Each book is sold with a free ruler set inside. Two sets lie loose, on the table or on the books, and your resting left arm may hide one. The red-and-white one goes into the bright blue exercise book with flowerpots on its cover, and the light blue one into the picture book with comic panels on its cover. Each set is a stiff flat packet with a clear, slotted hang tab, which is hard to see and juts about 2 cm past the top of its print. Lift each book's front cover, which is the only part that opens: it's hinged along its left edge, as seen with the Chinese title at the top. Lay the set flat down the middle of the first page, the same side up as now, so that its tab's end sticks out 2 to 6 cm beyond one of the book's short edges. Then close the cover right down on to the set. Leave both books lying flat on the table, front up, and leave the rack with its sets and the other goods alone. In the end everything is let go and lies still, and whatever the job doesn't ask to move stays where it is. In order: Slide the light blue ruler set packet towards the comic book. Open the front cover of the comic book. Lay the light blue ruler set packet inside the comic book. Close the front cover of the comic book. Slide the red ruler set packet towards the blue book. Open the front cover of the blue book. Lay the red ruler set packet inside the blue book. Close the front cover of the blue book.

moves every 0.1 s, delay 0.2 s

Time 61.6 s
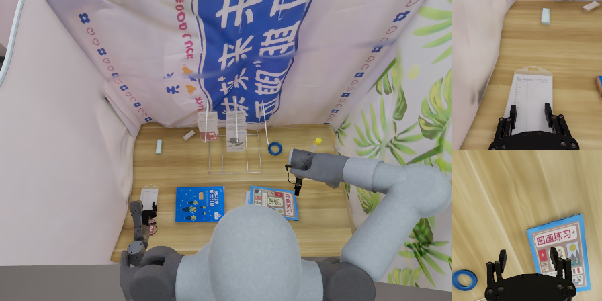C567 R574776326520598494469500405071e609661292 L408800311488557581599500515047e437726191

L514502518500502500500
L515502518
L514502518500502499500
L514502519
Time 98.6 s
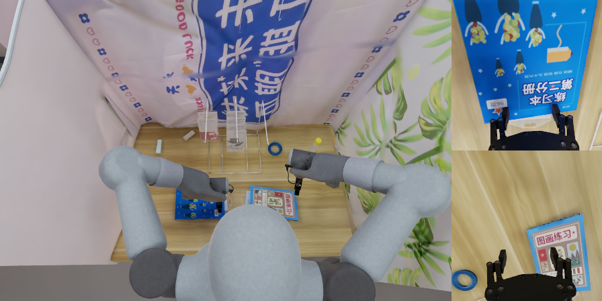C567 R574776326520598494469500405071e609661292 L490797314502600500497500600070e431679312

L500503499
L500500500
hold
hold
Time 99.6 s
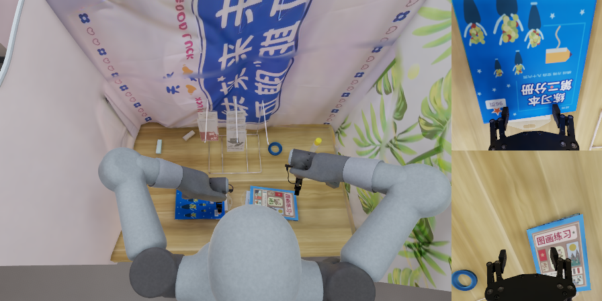C567 R574776326520598494469500405071e609661292 L489798314502600500497500600071e430680311

L501483500
L505470501500501501500
L508462500500501502500
L507475502
L504491502e505489501
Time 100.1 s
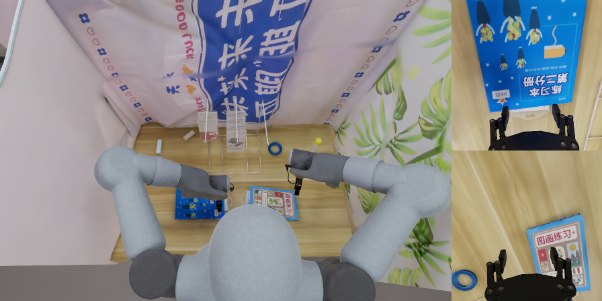C567 R574776326520598494469500405071e609661292 L490789314500600499497501600071e429676311

Le505493501
hold
hold
hold
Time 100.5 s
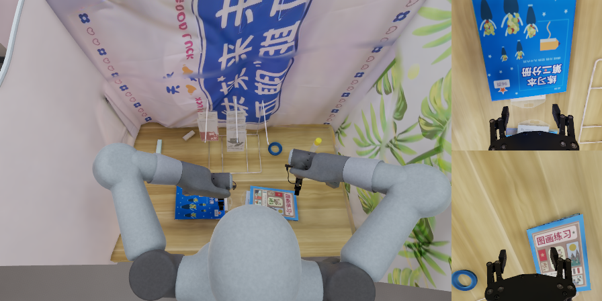C567 R574776326520598494469500405071e609661292 L491785314500600500498500600071e430671311

hold
hold
hold
hold
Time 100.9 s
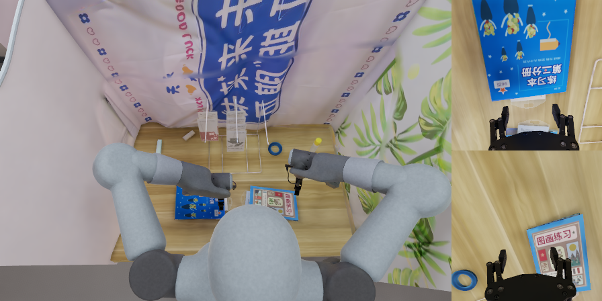C567 R574776326520598494469500405071e609661292 L491785314500600500498500600071e430671311

hold
hold
hold
hold
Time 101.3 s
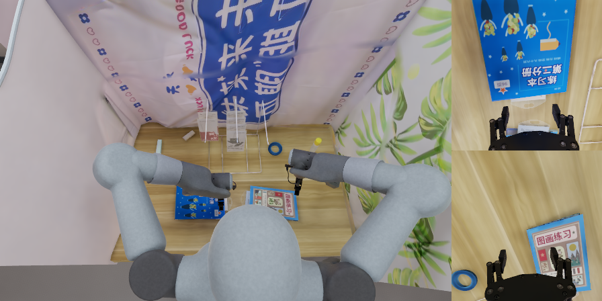C567 R574776326520598494469500405071e609661292 L491785314500600500498500600071e430671311

hold
hold
hold
hold
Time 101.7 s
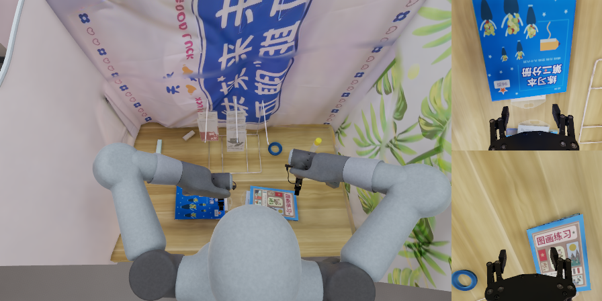C567 R574776326520598494469500405071e609661292 L491785314500600500498500600071e430671311

done
